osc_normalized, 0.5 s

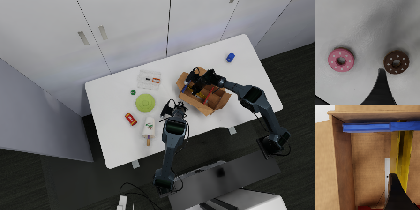R 447 -63 111, 13 12 -98, 64 -76 0, 29. L 311 110 50, 2 0 -100, 72 -69 1, 53. Camera 48 321 1455, 26 -9 -96, -32 -95 0

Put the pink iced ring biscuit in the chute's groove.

[0.000, 0.000, 0.000, 0.000, 0.000, 0.000, 0.41, -0.180, 0.207, 0.060, 0.004, 0.002, 0.224, -0.09]
